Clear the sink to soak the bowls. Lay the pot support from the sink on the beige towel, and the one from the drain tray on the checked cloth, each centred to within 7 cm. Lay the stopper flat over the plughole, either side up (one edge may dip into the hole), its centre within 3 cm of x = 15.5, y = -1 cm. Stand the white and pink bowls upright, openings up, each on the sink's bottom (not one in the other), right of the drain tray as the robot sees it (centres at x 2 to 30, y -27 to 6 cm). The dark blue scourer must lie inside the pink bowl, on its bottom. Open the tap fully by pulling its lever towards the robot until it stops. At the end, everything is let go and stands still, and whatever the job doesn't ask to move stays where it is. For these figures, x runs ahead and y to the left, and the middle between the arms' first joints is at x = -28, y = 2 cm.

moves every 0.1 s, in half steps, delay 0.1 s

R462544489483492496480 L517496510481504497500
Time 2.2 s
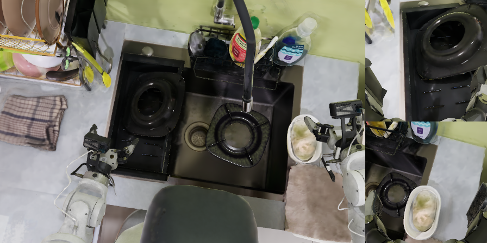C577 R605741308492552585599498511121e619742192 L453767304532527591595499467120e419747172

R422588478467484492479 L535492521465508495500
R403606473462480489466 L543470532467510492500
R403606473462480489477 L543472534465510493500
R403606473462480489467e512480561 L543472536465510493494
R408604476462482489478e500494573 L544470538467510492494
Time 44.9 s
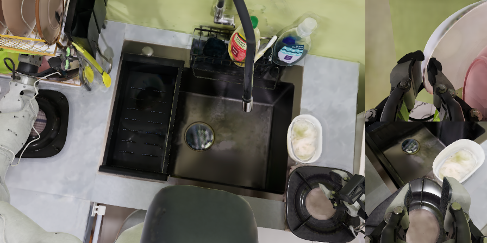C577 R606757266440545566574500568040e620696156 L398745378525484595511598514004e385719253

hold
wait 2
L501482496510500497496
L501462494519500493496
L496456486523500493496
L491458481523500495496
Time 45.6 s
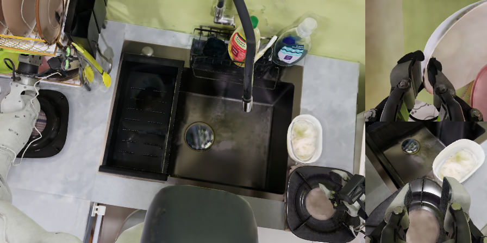C577 R606757266440545566574500568040e620696156 L398741377525475593514596522004e386720253

L490462469522498499496
L489464461521496503496
L488478445512498502496e476502455
L487488433506498501496e469506436
L484496426
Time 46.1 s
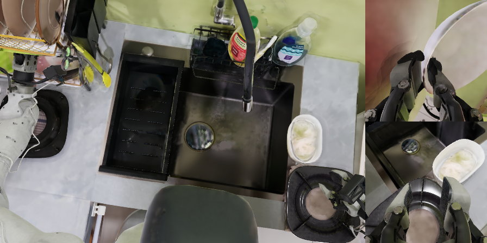C577 R606757266440545566574500568040e620696156 L397733367524460588514591538004e383721247

L485498423
L487502423
L485502421
L485498423499502496496
L488496425497502494496
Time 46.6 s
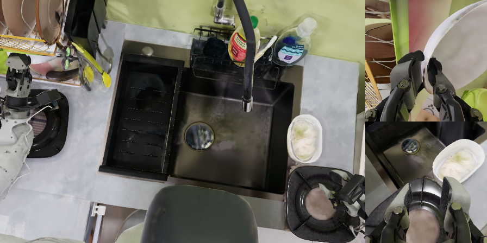C577 R606757266440545566574500568040e620696156 L394732348523458588514591539004e376720228

L490490425495504493496
L490486427492506489496
L494486424490510487496
L497490418488512488496e501478407
L500494411484514488496e518506382
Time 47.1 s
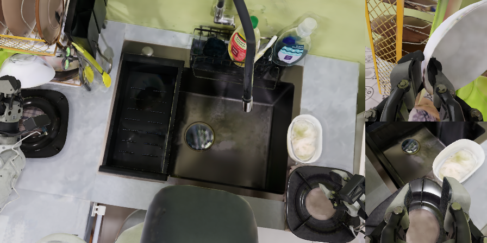C577 R606757266440545566574500568040e620696156 L391728329525461589526591533004e372713211

L489492407486510486496
L490492445493504491496
L496498482e509504477
Le503508495
L500496502
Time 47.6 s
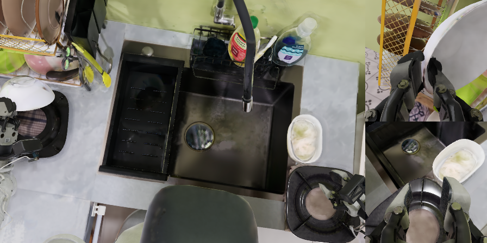C577 R606757266440545566574500568040e620696156 L390728315527467590534591523004e376713192

L502496502
L502496502
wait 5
L521508491483510468496
L542516480467520436496
L555520472463526424496
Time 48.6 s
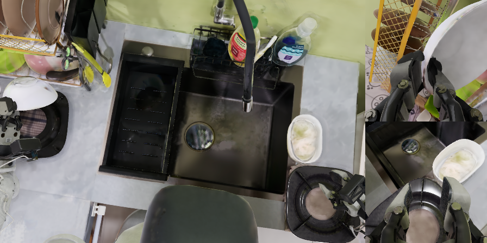C577 R606757266440545566574500568040e620696156 L392728315526470592550585514004e377713190

L555518472463524424496
L555518472464524426496
L553518473462524427496
L551518473462524427496e521498463
L553518473464524426496e520500467
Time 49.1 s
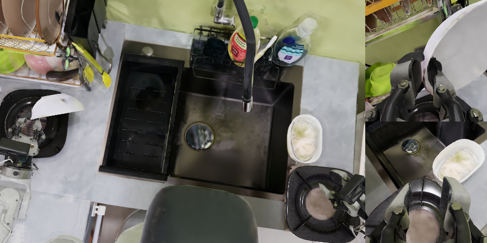C577 R606757266440545566574500568040e620696156 L404734310530483594592529475004e381711181

L566518479461522425496
L578520483458522427496
L606524491456522429496
L625526499454522430496
L642524505454522430496
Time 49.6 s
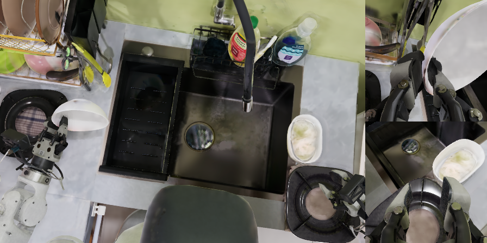C577 R606757266440545566574500568040e620696156 L424741307540496592580453463004e381712181

L647522510454522432496e481544569
L651522509452522434496e487558581
L647518512455520436496
L646528506457514453496
L642538503457508470496
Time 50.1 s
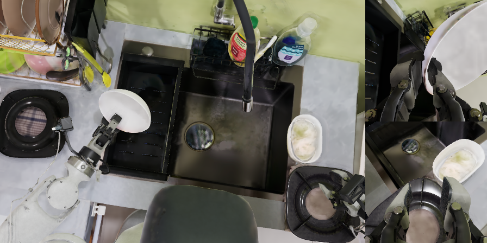C577 R606757266440545566574500568040e620696156 L460751310554508584531406488004e379725199

L641540497459502483496
L637544495461498495496e602632553
L638548491460496505496e631630557
L636552491461494513496
L638552491462496515496
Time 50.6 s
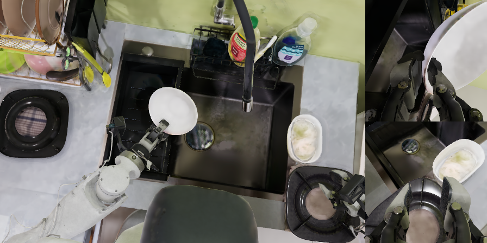C577 R606757266440545566574500568040e620696156 L493767307552540576528408528004e401752215

L638554489460494516496
L636558489460494518496
L636566491459496526496e624484650
L636578493459496526496e647478613
L629584500461494526496e657472573
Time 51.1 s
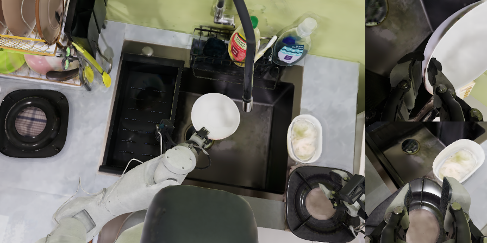C577 R606757266440545566574500568040e620696156 L524783304539572557539431561004e433761239

L588598512472496518496
L550612525480496513496
L511624535487496510496
L495618539495496505496
L481620539497498506496e505474538
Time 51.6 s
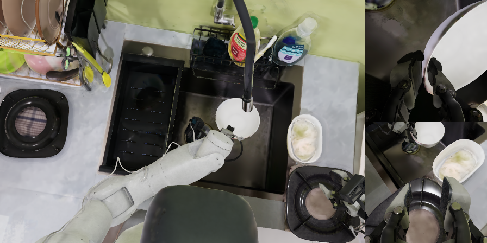C577 R606757266440545566574500568040e620696156 L541809308529587541544450575004e455755252

L479618539497498506496e519472534
L482594531
L490574517
L499556504
L498546502
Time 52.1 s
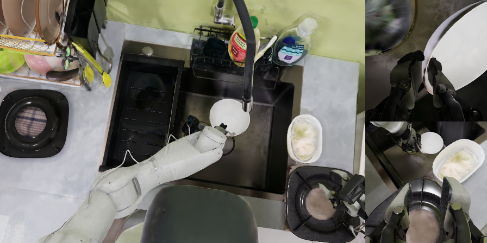C577 R606757266440545566574500568040e620696156 L538833315526588540544453576004e460750257

L500524502
L500508500
L495506497
L495506497
L495506497
L495506497
L495506497
L495506497
L496506499
L496506499
L495506497
L495506497
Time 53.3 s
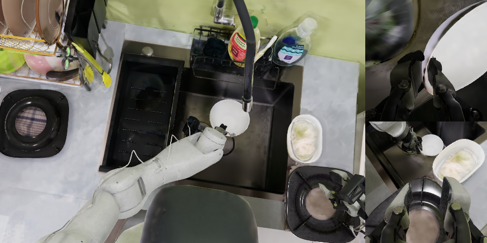C577 R606757266440545566574500568040e620696156 L539837315526588540544452576004e463749257

L495506497
L495504497498500500526
L495504497498500500526
L498502498498500500520
L506496499
L506496501
L504496501
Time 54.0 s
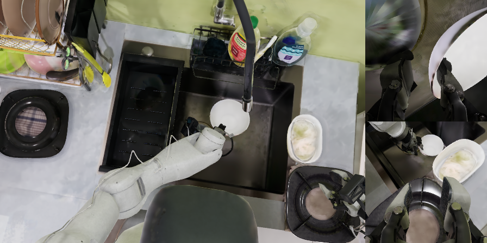C577 R606757266440545566574500568040e620696156 L538838314525588539544453577030e463749257

L503496504
L503496504
hold
L495470491
L487440482
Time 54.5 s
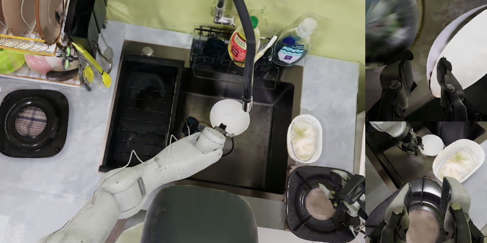C577 R606757266440545566574500568040e620696156 L538837315525588539544453576030e462750257

L489420481509510505500
L494410485518518514500
L501410496528530524507
L507416505535538532507
L506416517541542535508
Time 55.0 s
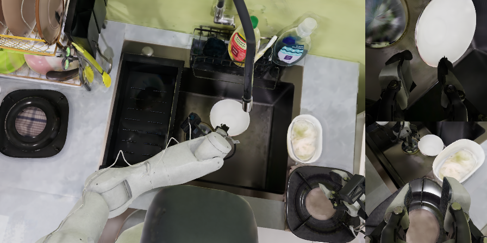C577 R606757266440545566574500568040e620696156 L535816313520585549563451561034e453750259

L506416517541542535505e497444565
L506416517541542537507e498408591
L504410526546544538505
L483410527543546536509
L461414522541546535507e478364576
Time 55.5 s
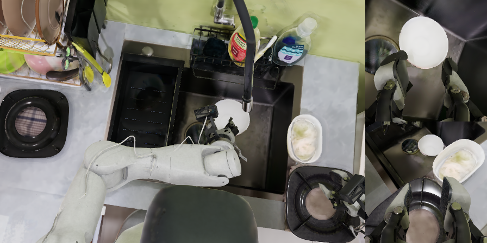C577 R606757266440545566574500568040e620696156 L536795316517570569592463515045e451733274

L416418522537546531513
L387426516530548526510
L364446509521540521514
L359456503514536516509
L357460502510534513513e388360479
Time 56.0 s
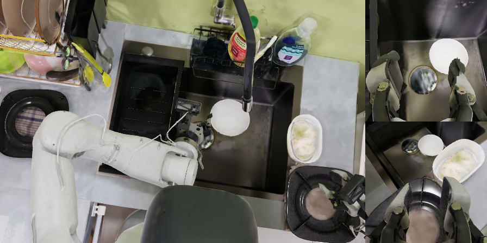C577 R606757266440545566574500568040e620696156 L512777320533555576594486469064e431702285

L353460504510532513509e393362458
L351460504512532514513
L349464505510530515509
L348464507510528515513
L348460509512528514509e413426393
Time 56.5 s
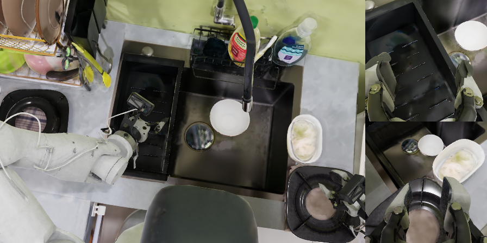C577 R606757266440545566574500568040e620696156 L477767321552553567580500439083e405671272

L346462509517526518512e429438397
L347462515519524522508
L349462519528524530511
L350462523535524536508
L361470519540522541509
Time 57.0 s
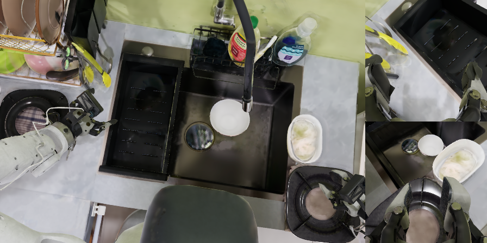C577 R606757266440545566574500568040e620696156 L442757323559552562557528423101e394656253

L372474522544518544505
L384476520546518544507
L386478520546518544505
L387480518544516544507
L387484516544516544505
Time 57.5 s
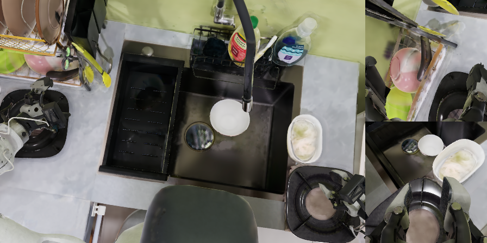C577 R606757266440545566574500568040e620696156 L413748328552544573523575438112e394653251

L389484515544518544507
L387486514544516544505
L430494508524508525500
L476506499503502508500e487512492
L499506496e493504491
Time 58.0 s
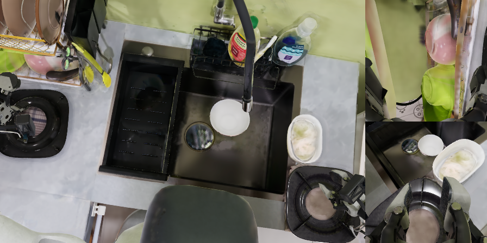C577 R606757266440545566574500568040e620696156 L391744330549535580490593465119e389660251

hold
hold
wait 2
L502506532499498504500
L505510566499494506500
L511510579499496508500
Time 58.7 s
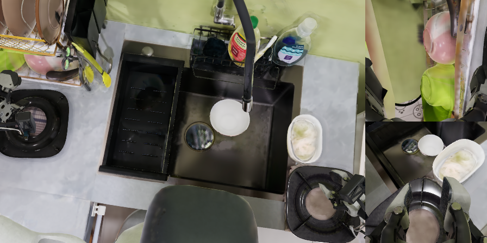C577 R606757266440545566574500568040e620696156 L391745335547536580489593465119e389661252

L509514578497496508500
L509514578497494510500e510522527
L508514576499494510500e508524525
L509514563
L509520549
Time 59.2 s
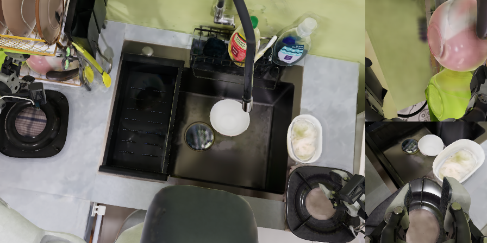C577 R606757266440545566574500568040e620696156 L393748355540541582483591463119e392666259

L507522537
L508522531
L508516529
L508510527
L508504527
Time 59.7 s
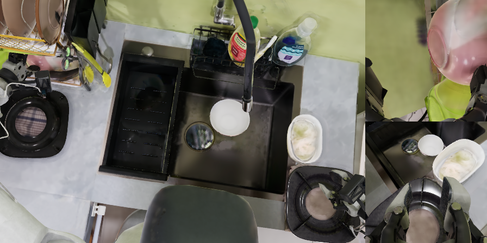C577 R606757266440545566574500568040e620696156 L395752364540541582483591463119e394672265

L508504525
L508502525
L508502525
L500506502
L491510479
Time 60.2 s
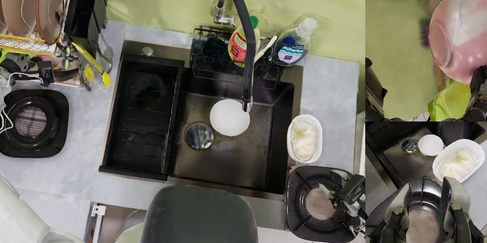C577 R606757266440545566574500568040e620696156 L396751370540541582483591463119e396675268

L488518473492500503500
L492522483489502506500
L501526494485504508500
L504534497481506511500
L506534501481506511500e512506512
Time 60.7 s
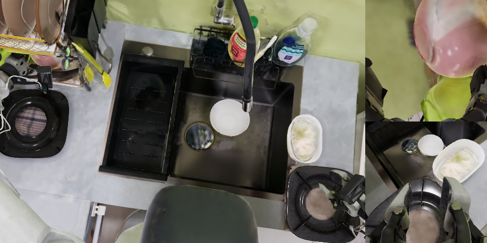C577 R606757266440545566574500568040e620696156 L395757367539549578479587455119e397675268

L503532504483502510500e510508511
L503524510487500506500
L507524509489502506500
L505520507494502503500
L505516505
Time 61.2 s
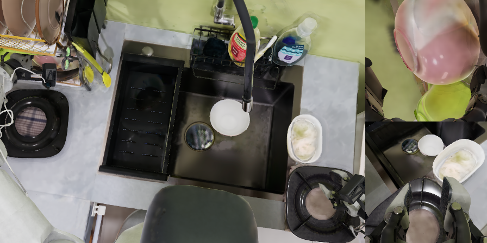C577 R606757266440545566574500568040e620696156 L396763369537561570472579445119e400676271

L502510502
L502506500
L502506498
L502506498
L502506498
L502506498
L501506496
L501506496
L501506496
L501506496
L501504496
L501504496
L501504496
L501506496
L501508496
L501508496
L501508496
L501508496
L501508496
L501508496
L501508496
L501508496
L501508496
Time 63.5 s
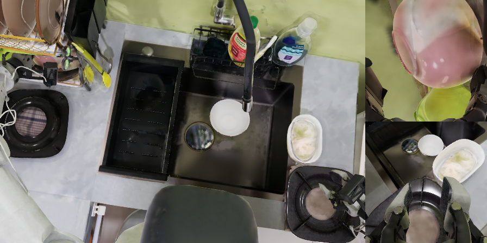C577 R606757266440545566574500568040e620696156 L396764370537561570472579446119e400678272

L501508496
L501508496
L501508496
L501508496
L501508496
L502508500
L504508501
L505508503
L505508505496500503500
L504508501
L502508498
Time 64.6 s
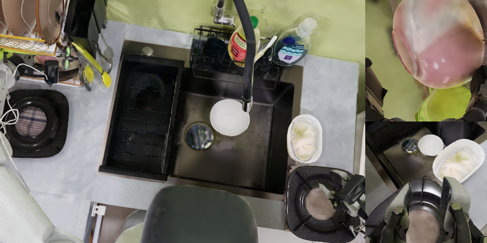C577 R606757266440545566574500568040e620696156 L397764371536562570472579445120e401679273

L501508496
L501508496
L502508498
L502508498
L501508496
L501508496
L501508496
L501506496
L501508496
L501508496
L501508496
L507504495500498500500
L513502492500496498500
L518504496
L518504500
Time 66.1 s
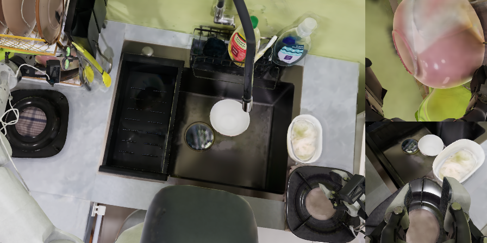C577 R606757266440545566574500568040e620696156 L397764371535561571473579445120e401678273

L512504500
L512504498
L500500500500500500500
L500500500
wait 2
L502502502500502500500
L505502503500506500500
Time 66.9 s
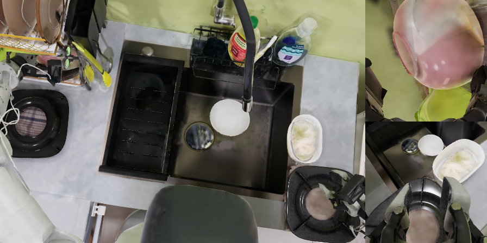C577 R606757266440545566574500568040e620696156 L398764371535562571473579445120e402677273

L505502505
L505502505
L503496504504498497500
L500490500509496495500
L500484498515496492500
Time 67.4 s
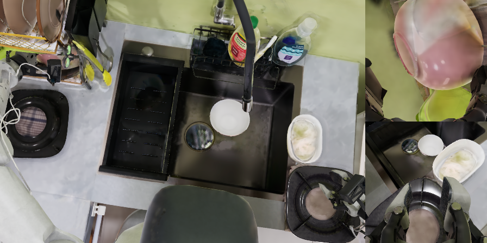C577 R606757266440545566574500568040e620696156 L398763372537560571473580446120e401678273

L499478496517496492500
L495472497519494491500
L492468497523494489500
L491468495527492488500
L491468493527492488500
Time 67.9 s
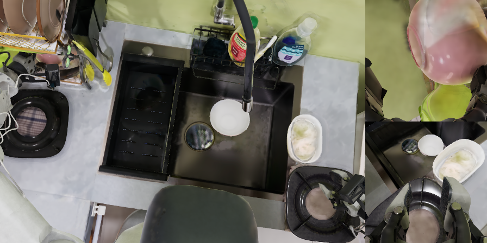C577 R606757266440545566574500568040e620696156 L397759370538544581482590460120e396679269

L493470491527492488500
L491468491527492488500
L492474489525492489500e468520474
L493474493525492490500e470522474
L495474497521494491500
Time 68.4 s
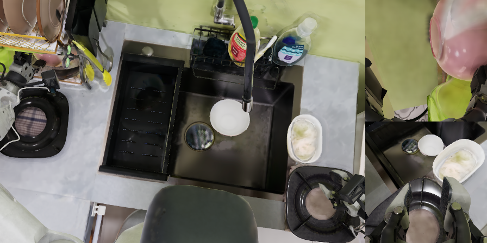C577 R606757266440545566574500568040e620696156 L396753367535521591493598481120e391682265

L498476500519496493500
L501478506515496494500
L502484512512496496500
L501486510508498499500e491512491
L499492504e488508489
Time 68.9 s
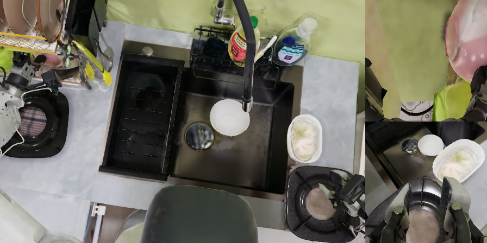C577 R606757266440545566574500568040e620696156 L397749367533507594498600493120e388686263

L492492503
L496494503
L496494503
L496494503
L496496503
L496496501
hold
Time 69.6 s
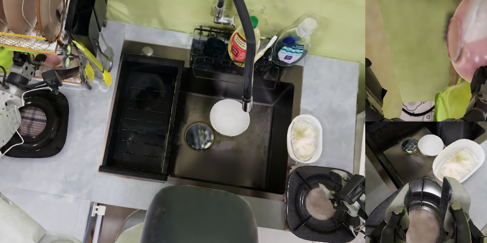C577 R606757266440545566574500568040e620696156 L396748367533506594498600494120e387686262

hold
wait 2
L506506501485504506500
L510514503471510510500
L511508507469512512500
L509508507468512515500
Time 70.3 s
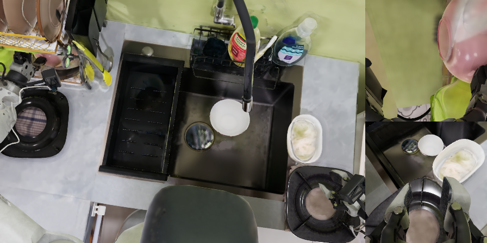C577 R606757266440545566574500568040e620696156 L397751368536521591493598480120e388682262

L507514507470512514500e506474499
L507518507472510514500e509484505
L505526505474506514500
L507530505476506513500
L505532503477504511500
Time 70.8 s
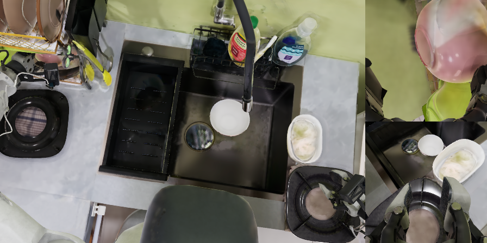C577 R606757266440545566574500568040e620696156 L399756369539549578479587455120e391677264

L503534504481502511500
L503530506487502508500
L503528506491502505500
L503520508
L505514507
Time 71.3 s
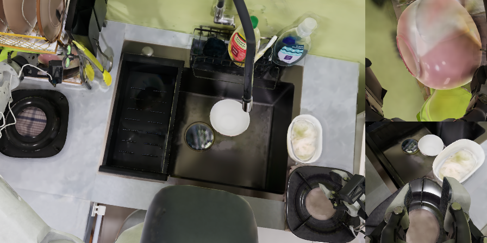C577 R606757266440545566574500568040e620696156 L400763371536561570472579445120e396678268

L505508507
L505506507
L505506505
L504506501
L504506499
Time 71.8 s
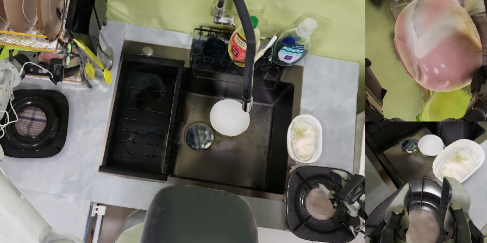C577 R606757266440545566574500568040e620696156 L400764373536561570472579445121e397679270

L504506499
L504506499
L504506499
L504506499
L504506499
L504506499
L504506499
L504506499
L504506499
L504506499
L504504501
L504504501
L505504503
L505502505
L505496503504498497500
L502492502509496495500
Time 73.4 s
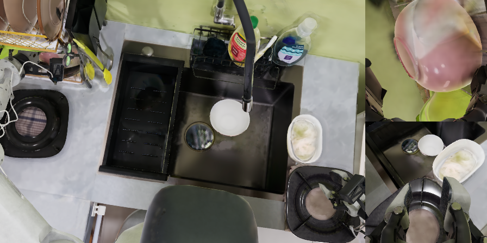C577 R606757266440545566574500568040e620696156 L400764373536562570472579445121e396680270

L502484500515496492500
L502480500517496492500
L500474498521494491500
L498470498523494489500
L497466496525494489500
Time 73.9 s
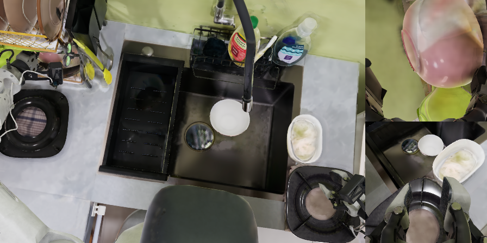C577 R606757266440545566574500568040e620696156 L399761371537549579480587455121e393680266

L497464496529492488500
L499464496529492488500
L497474490527494488500
L494482489523494489500
L494486489519494489500e477526479
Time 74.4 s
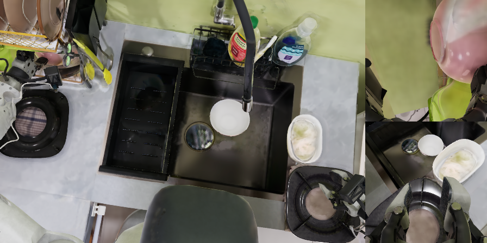C577 R606757266440545566574500568040e620696156 L398752369536524590491597478121e388683262

L499484492519494491500e479526481
L497484496519494491500
L503490504511496494500
L503492510508496497500
L503494508e495514497
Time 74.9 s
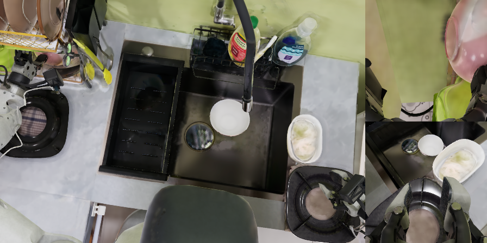C577 R606757266440545566574500568040e620696156 L397748368532508594498600492121e385688259

L504502501e493512493
L496504499
L500504500
L500504500
L500504500
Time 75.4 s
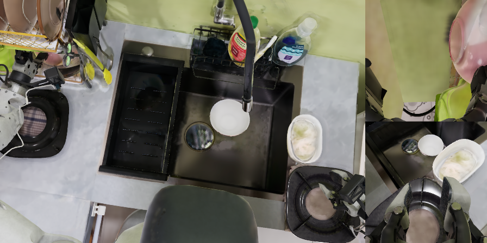C577 R606757266440545566574500568040e620696156 L398747369532506595499600494121e384689259

hold
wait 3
L502508502487506506500
L502516502473512512500
L503510504469512512500
L499502506471510512500
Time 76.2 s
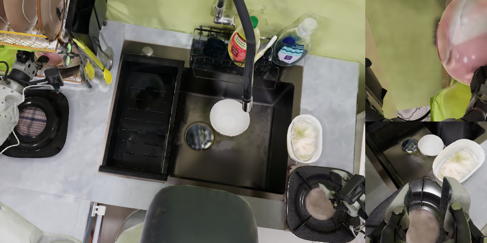C577 R606757266440545566574500568040e620696156 L398751369536521591493598480120e384686258

L501506506471510512500e502480498
L503512508472510514500e507486505
L503518508475508511500
L505522507479506511500
L503528506481504511500
